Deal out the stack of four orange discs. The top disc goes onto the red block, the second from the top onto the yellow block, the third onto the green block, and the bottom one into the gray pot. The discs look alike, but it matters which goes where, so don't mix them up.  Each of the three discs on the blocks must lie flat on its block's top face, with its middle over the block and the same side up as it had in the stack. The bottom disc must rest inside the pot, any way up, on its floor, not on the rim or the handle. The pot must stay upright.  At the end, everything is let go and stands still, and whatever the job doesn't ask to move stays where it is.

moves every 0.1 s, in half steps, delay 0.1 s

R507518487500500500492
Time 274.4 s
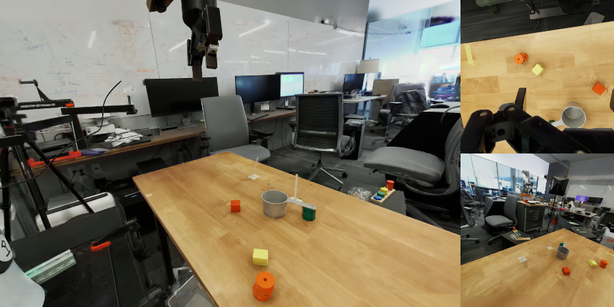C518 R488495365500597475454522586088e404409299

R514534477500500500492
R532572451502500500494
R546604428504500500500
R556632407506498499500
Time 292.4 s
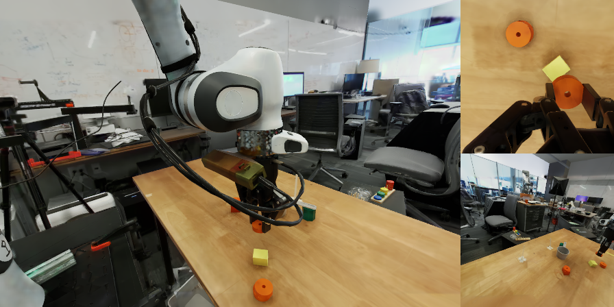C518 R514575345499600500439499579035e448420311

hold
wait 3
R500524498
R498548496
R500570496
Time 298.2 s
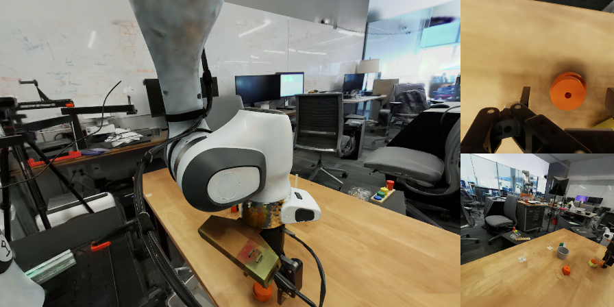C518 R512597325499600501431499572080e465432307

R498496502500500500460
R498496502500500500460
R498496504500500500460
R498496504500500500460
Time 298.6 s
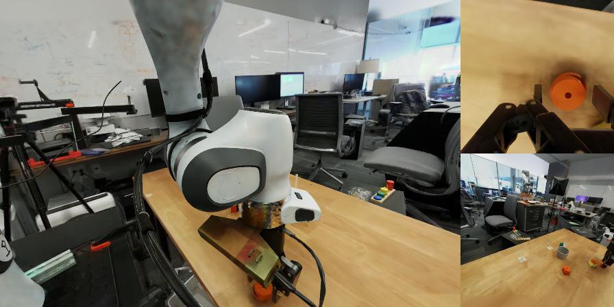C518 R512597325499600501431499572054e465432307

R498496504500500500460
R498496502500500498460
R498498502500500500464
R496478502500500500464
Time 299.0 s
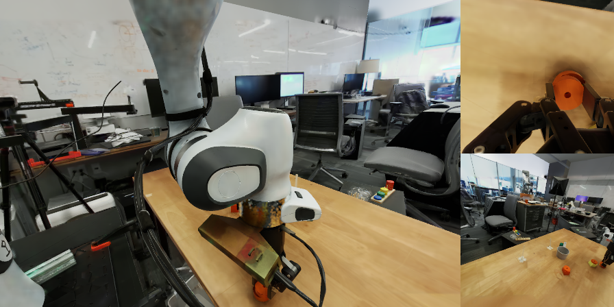C518 R513596325499600501431499572036e464431307

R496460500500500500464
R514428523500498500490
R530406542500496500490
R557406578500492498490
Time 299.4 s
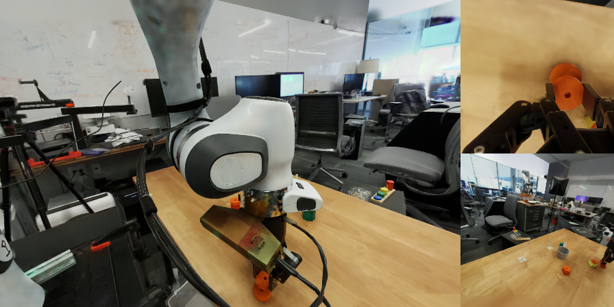C518 R514591328499600500431499572034e461429307

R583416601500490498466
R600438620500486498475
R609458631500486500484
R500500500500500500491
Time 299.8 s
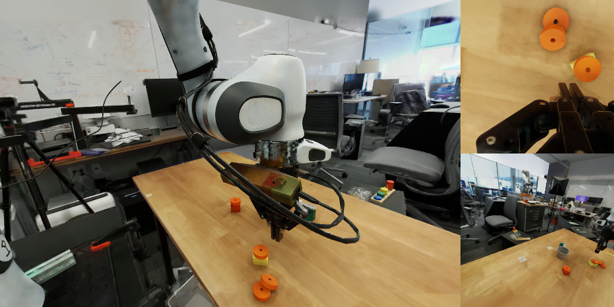C518 R524577342500600500426500567004e455424309

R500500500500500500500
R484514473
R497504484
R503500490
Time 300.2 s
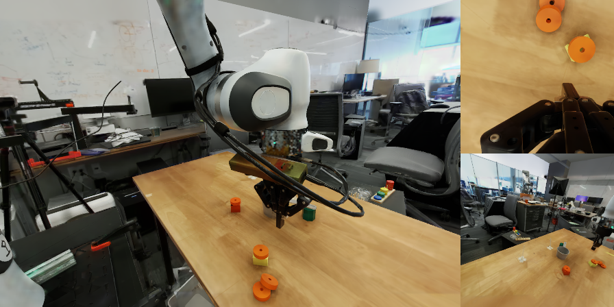C518 R525575346498600500425499566000e455424310

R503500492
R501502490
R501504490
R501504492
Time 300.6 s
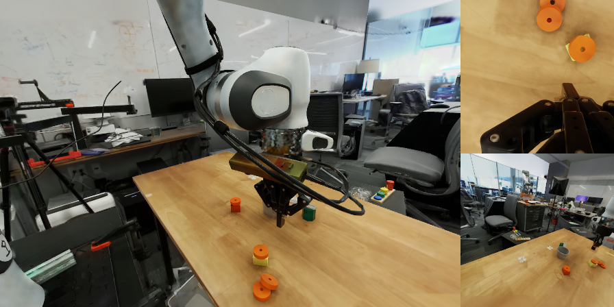C518 R525575346499600500425499566000e455424310

R501504494
R502502496
hold
hold
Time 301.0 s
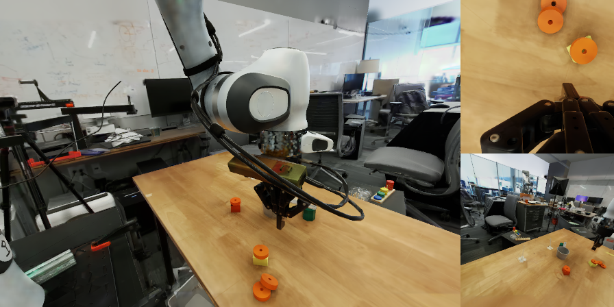C518 R525575345500600500425499566000e455424310

hold
hold
R495508484498498504540
R487516469497494508540
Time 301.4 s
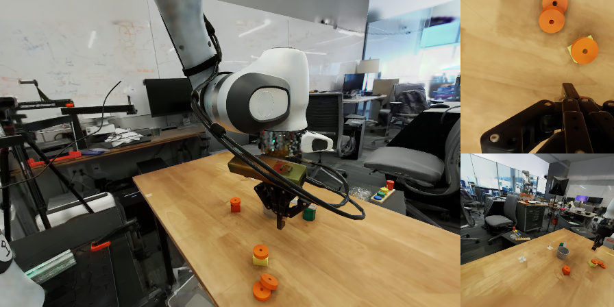C518 R525575345500600500425500566001e455424309

R473536440496488518540
R463554419494484527540
R463566423493480533533
R469572438493478537524
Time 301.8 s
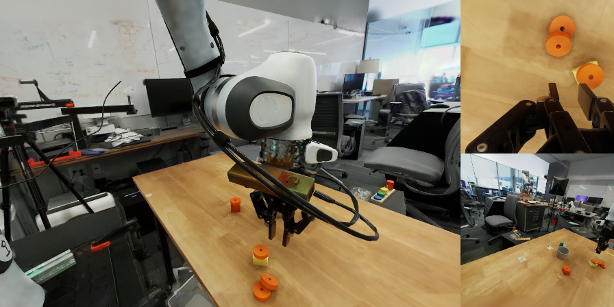C518 R522579336493600497421496562033e457425307

R481566465495480535516
R497558488495482531507
R506546503498488522500
R511538511499492514500
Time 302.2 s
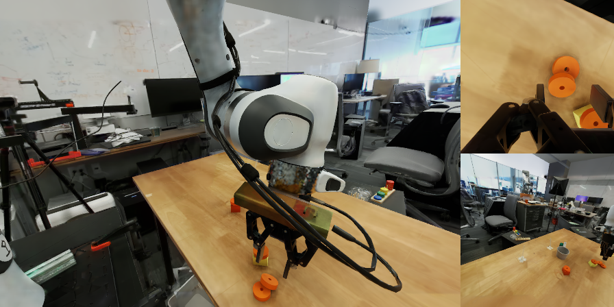C518 R517587328479598493417486554054e462429305

R511528511499496510500
R509520509499498508500
R509514509499500506500
R507510509
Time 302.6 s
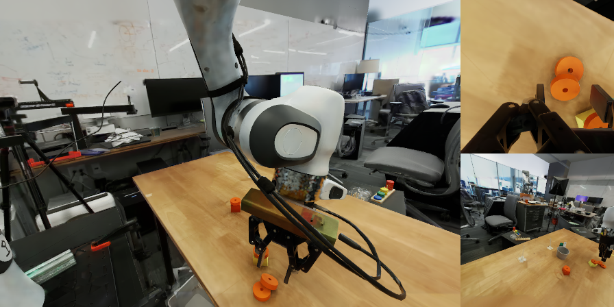C518 R517590328476597492417484553054e465432305

R507510509
R505510508
R504510506
R502506504
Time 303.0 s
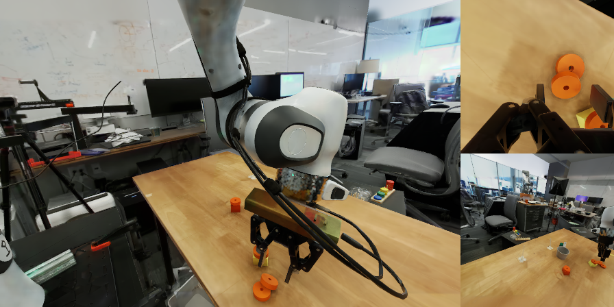C518 R518590329475596492417483553054e466433306

hold
hold
hold
R498496500
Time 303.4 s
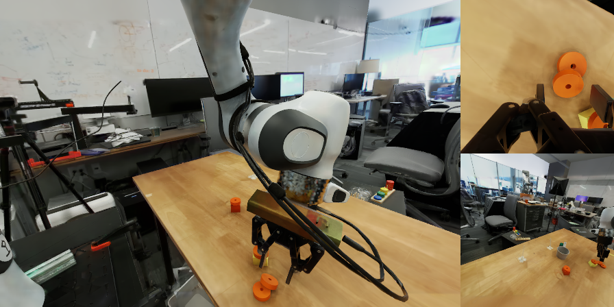C518 R518591329474596492417482553054e468434306

R498496500
R498496498
R498496498
R498496498
R498496498
R498496498
R490508501
R484520501500500500500
R482528502502498502500
R482536502
R486536503
R492536503
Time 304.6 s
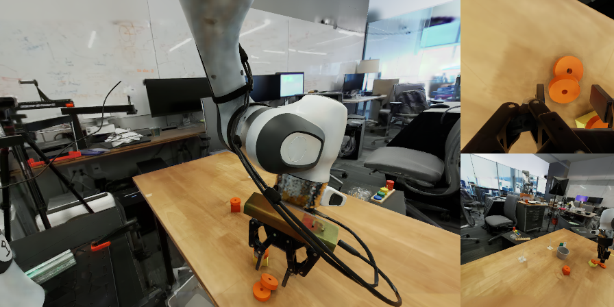C518 R516593329472596491417481553054e468435306

R496528502
R500522502
R502516502
R502514502
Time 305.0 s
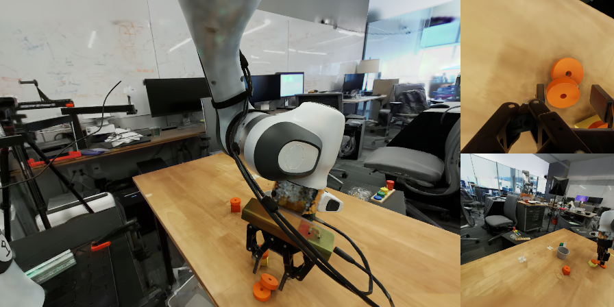C518 R515595329472596492417480553054e469436306

R502514502
R502514502
R500512500
R500510498
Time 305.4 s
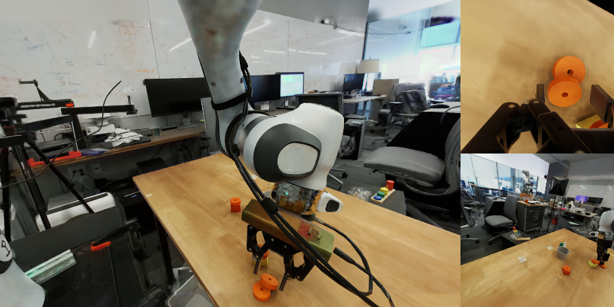C518 R515596329473596492417481552054e470437306

R500504498
hold
R502498496
R502498496
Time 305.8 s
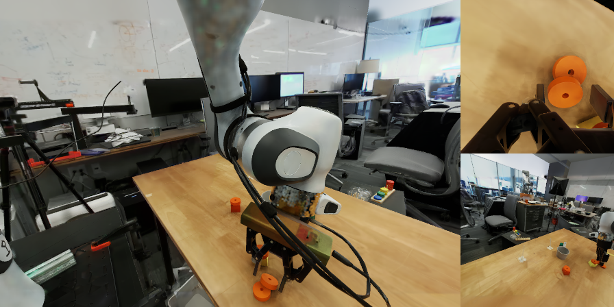C518 R515597330473596493417481552054e470437306

R502498496
hold
hold
hold
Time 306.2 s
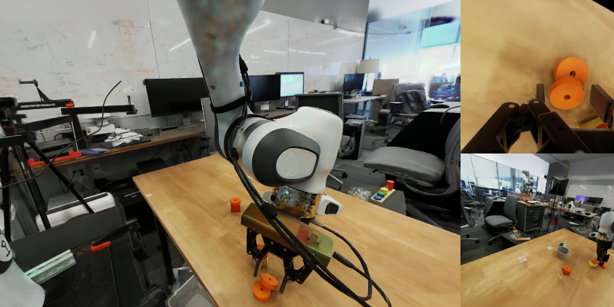C518 R515597329473596492417481552054e470437306

hold
R500498502500498500460
R500498502500498500460
R502498502500498500460
R502498502500500500460
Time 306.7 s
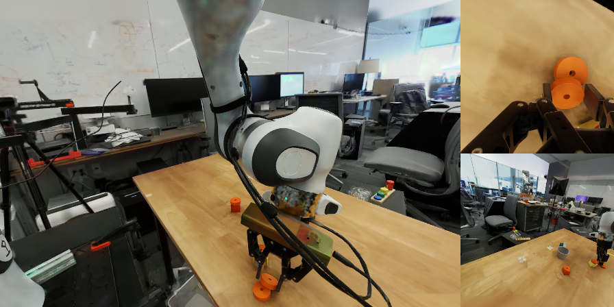C518 R515597329473596492417481552038e470437306

R502498500500500500464
R502498500500500500464
R502476500500500500464
R502452500
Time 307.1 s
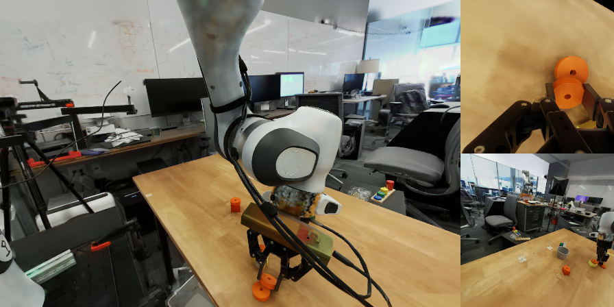C518 R515597329473596492416481552036e470437306

R518418525502500498490
R530392550504502498490
R554396594511504491490
R577410630517506485490
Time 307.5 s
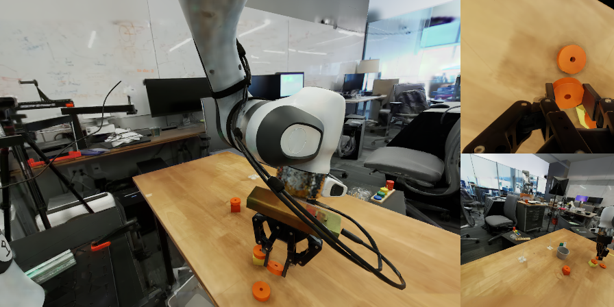C518 R520588332477597493415484551036e466433306

R593438651522508478490
R600462660528510474490
R608480666532512469490
R614494665534512469490
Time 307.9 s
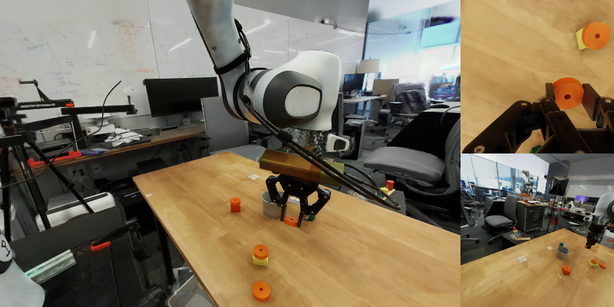C518 R534576353492600503413491549036e463431309

R614506661532512471490
R614514659530512475490
R598520634525512482490
R582524612519512488490
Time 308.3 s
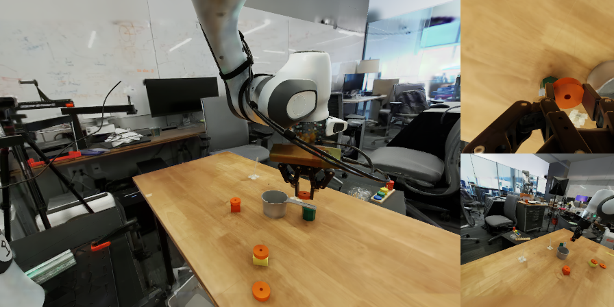C518 R550573375509598517413500550036e467436314

R561528577512510497490
R549528552508510499490
R535524529504508502490
R523522516504508504490
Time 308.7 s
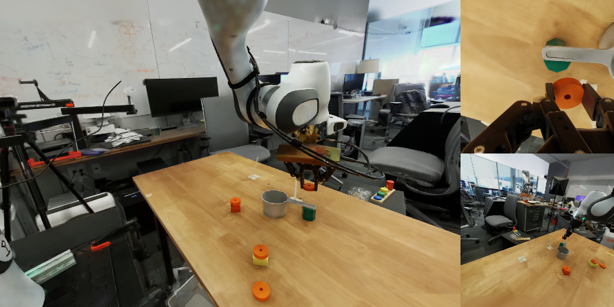C518 R557574386514597522414501551036e471442318

R515518509502508504490
R511516507502508504490
R508514505502508504490
R508514505502508504490
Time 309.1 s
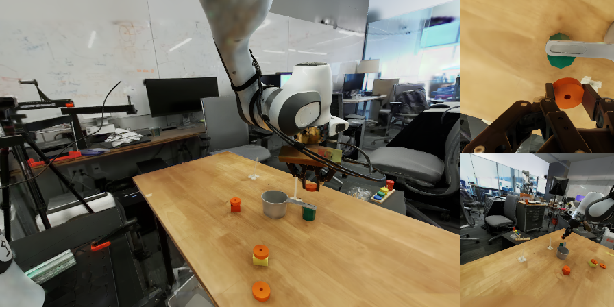C518 R559575387514596522414501551036e472444319

R506512503500506504490
R504510504
R500506502
hold
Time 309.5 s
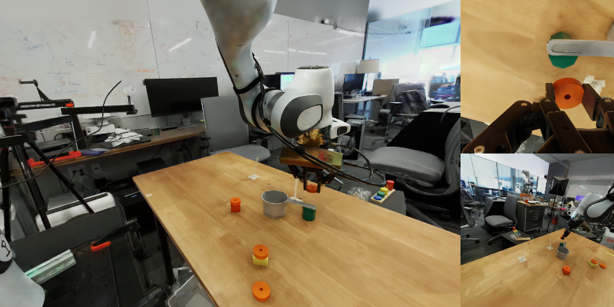C518 R560577388514596523416500554036e473446319

hold
R498496498
R498496498
R498496498
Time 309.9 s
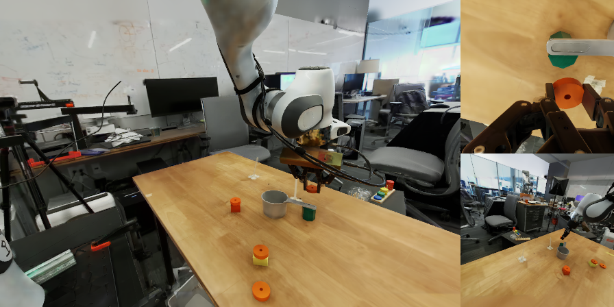C518 R560577388513597522416499554036e474446319

R498498498
R498498498
R498496498
R498496498
R498516498
R496536498
R494552499
R494564499
R496560500
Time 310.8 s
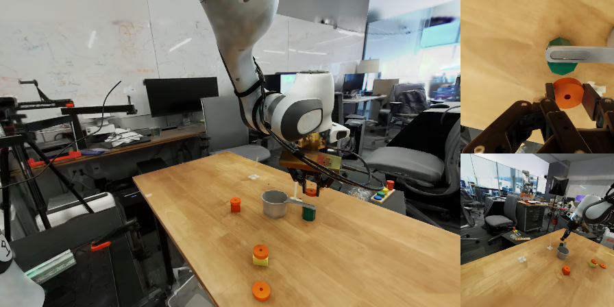C518 R559580387512597521416499554036e474448320

R500550500
R502536500504498496490
R504524500504498496490
R506516499504498496490
